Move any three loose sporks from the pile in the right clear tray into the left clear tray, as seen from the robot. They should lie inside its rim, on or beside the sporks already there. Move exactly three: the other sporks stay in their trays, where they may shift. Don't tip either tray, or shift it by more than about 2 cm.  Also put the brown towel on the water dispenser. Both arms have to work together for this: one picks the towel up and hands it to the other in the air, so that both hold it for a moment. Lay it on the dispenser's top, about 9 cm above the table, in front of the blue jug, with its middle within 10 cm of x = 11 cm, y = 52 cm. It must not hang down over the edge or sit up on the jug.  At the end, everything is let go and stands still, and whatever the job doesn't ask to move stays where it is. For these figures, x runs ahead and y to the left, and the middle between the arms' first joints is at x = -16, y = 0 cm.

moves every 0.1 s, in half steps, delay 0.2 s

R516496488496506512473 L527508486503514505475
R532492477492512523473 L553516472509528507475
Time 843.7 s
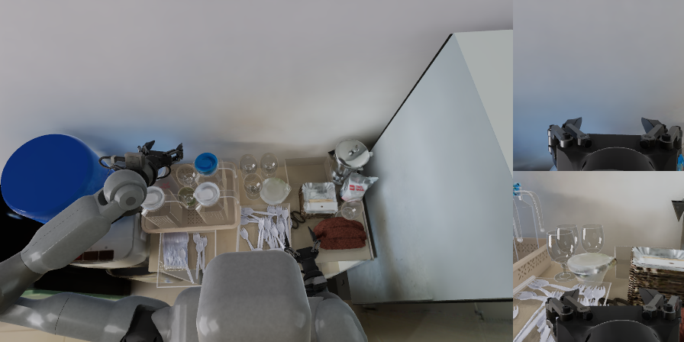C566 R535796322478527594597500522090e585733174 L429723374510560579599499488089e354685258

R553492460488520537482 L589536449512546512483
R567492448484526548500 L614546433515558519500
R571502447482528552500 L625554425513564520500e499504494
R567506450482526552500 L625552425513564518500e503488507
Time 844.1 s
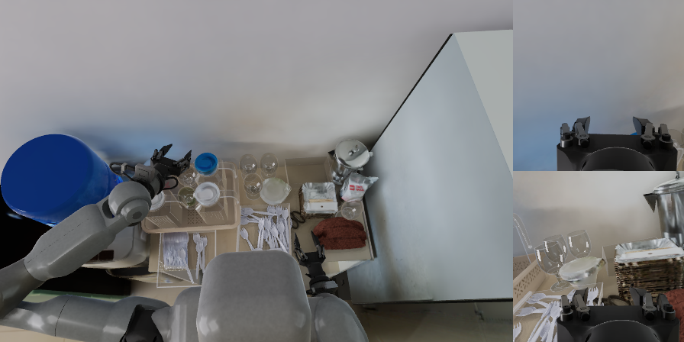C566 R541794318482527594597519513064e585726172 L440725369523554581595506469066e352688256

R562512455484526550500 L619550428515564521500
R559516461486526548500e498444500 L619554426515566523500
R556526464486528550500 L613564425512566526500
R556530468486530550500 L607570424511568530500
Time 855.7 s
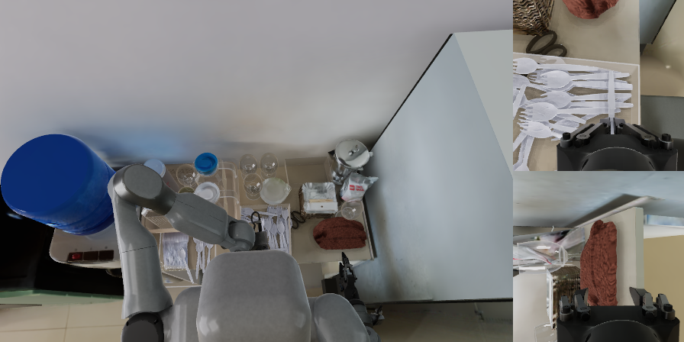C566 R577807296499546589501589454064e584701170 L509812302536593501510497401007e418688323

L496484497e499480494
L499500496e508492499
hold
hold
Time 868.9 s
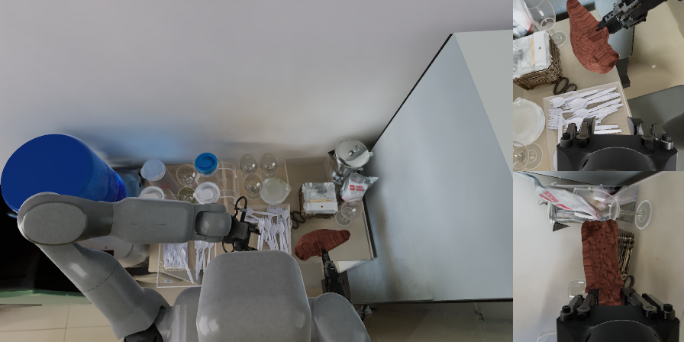C566 R554787302482529594516595474031e582698169 L501767302544590501486509401049e398649293

R401478527527472494490 L514496490492440485500e516482490
R421482524521478495490 L503498492493454491500
R440486519517484497490 L507496491495468491500
R470492509509492497490 L505498495497484495500
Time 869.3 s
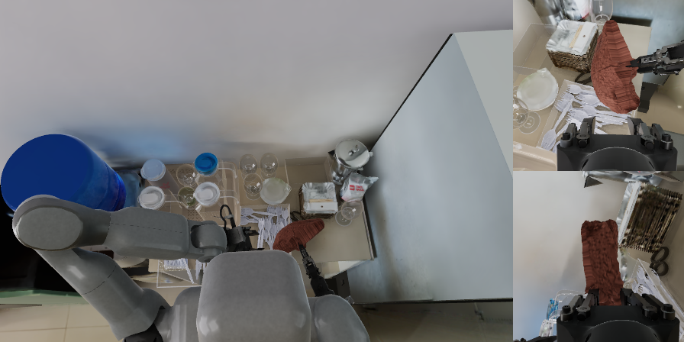C566 R534783306465513593524597495031e586711171 L503766303549585519533502405049e397648291

R491496505 L503500494
L504498499
L504498499
hold
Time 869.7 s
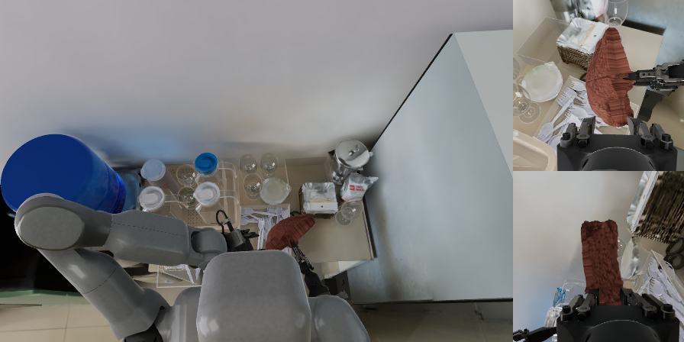C566 R529782308460509591526597501031e588717172 L503766302549584522542499409049e399648292

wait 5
L514514504500500500540
L527530510500500500540
L540546516500500500528
L547556522500500500510
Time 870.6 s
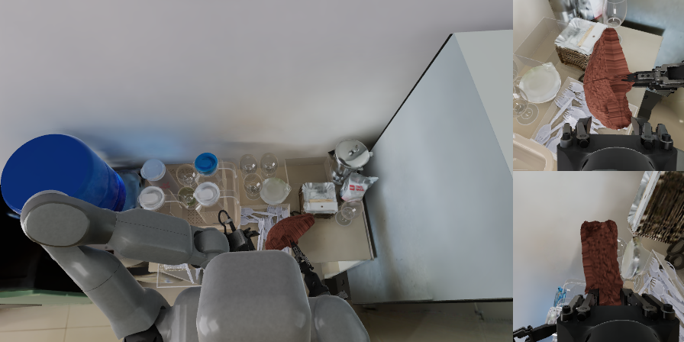C566 R528782308460509591526597502031e588717172 L505768302550584522542499409070e402649295

L545562521e550570579
L543564523e536586577
L538556514
L530544513
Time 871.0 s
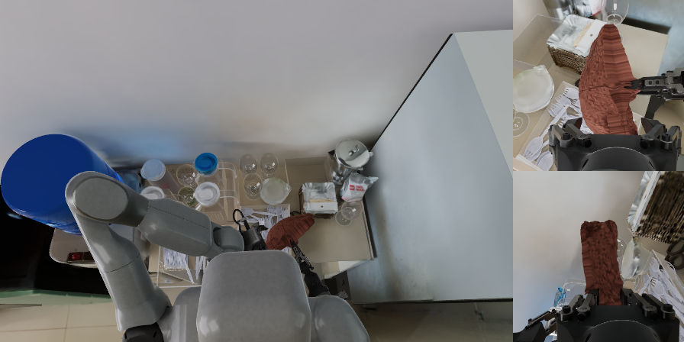C566 R528782308460509591526597502031e588717172 L514780306549584522542499409088e414658309

L515536519e497564532
L509528522e479568529
L506514515
L502502511
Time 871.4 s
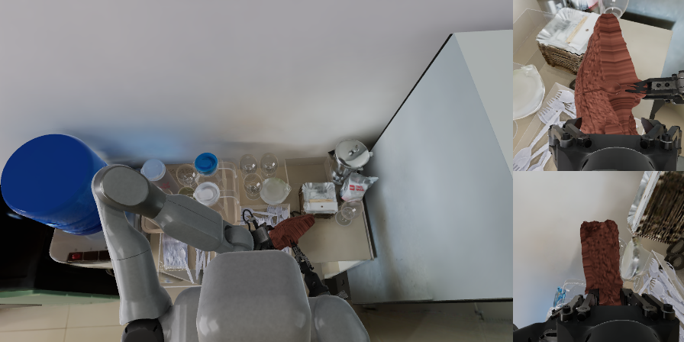C566 R529782308461509591526597501030e588717172 L520789308549584521541499409089e418670317

L500496510
L500496510
L500496510
L500496510
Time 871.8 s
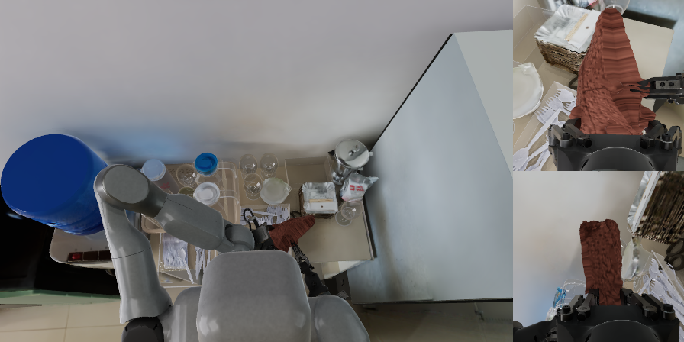C566 R529782308461509591526596501030e588717172 L520790309550584521541498409089e417674319

L501498508
L501498508
L501498508
L501498506
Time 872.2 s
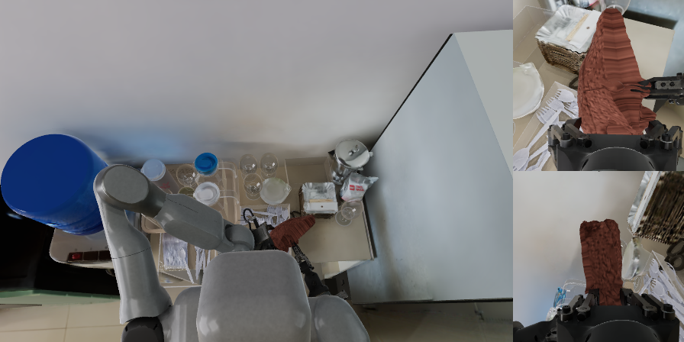C566 R529782308461509591526597502030e588717172 L520790309550584521542498409090e417674319

L501498506
L501498506
L501498506
L501498506
L501498506
L501498506
L501498506
L501498506
L501498506
L501498506
L501498506
L501498506
L501498506
L501498506500500498460
L501498506500500498460
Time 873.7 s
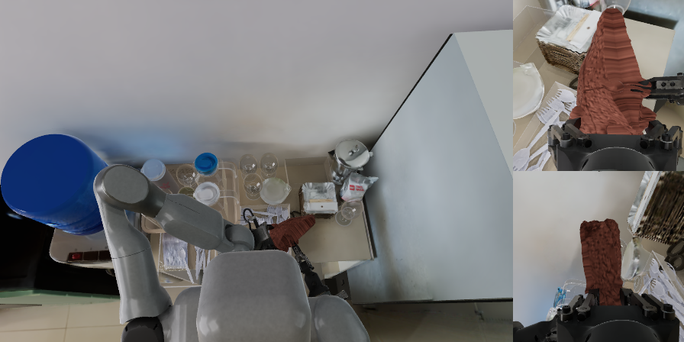C566 R529782308461509591526597502030e588717172 L520790309549584521542498409090e416674319

R496500497 L500498510502498500460e481530507
R496498497 L497498516504496501460e476540508
R496498497 L500500514502496498460
R496498497 L500500514502496500460
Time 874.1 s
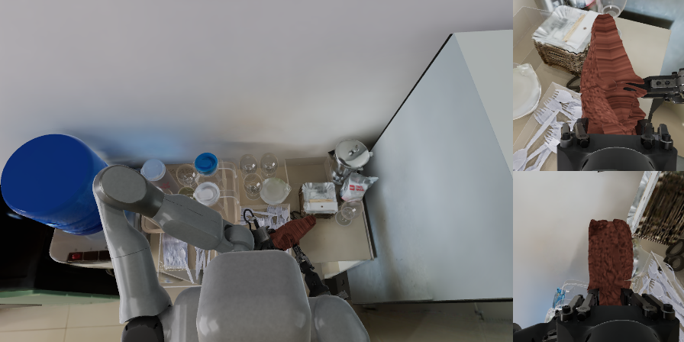C566 R529782308461509592526596501031e588717172 L520789308550584520540498409065e415676319

R494498497 L498498514502498500460
R494498497 L500498514e481530503
R496498497 L499498516e481530503
L500500514
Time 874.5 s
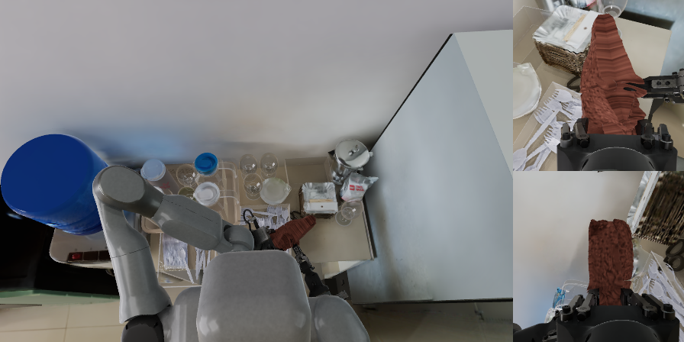C566 R529782308461509592526596501031e588717172 L520789308550584520541498409065e413680320

L500500514
R496500497 L499500516
R496500497 L499498516
R496498497 L499498516
R496498497 L499498516
R496500497 L499500516
R496500497 L499500516
R496498497 L499498516
R496498497 L499498516
R496498497 L499498516
R496498497 L499498516
R496498497500498502528 L499498516
R496498497500498502529 L499498516
R499500492500500500523 L500498514
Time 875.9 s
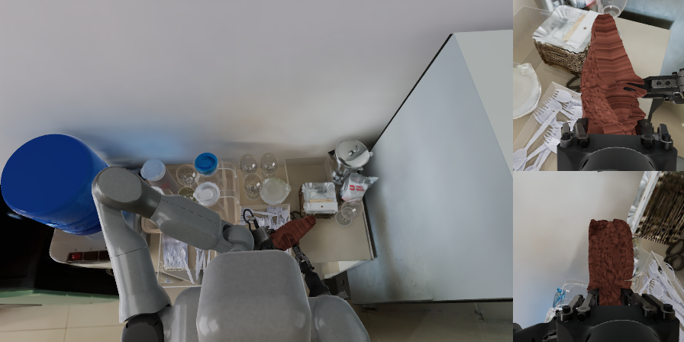C566 R529782308461509591526597502032e588717172 L520789308550584520541497409064e411683320

R510504489500502498507 L501500496e489526504
R521502471 L499500494e485530504
R531502456 L501502492
R550506439 L477498492500506500490
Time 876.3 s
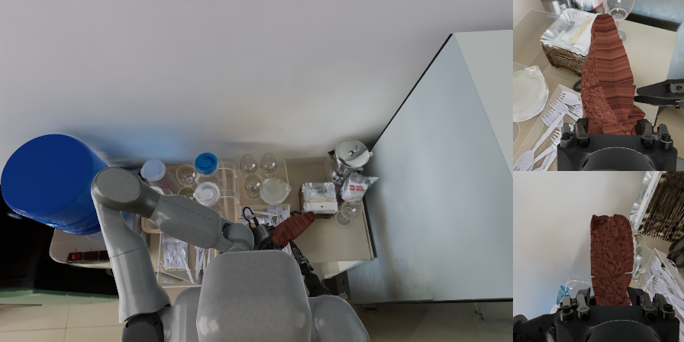C566 R528780306459507591525597503057e588714172 L520789311550584522542499409064e409685320

R564504429 L453494489500512500490
R558510440494502497500 L413490484502518502490
R546510455494502497500 L390488479501524504490
R526506476 L366492479497522508490
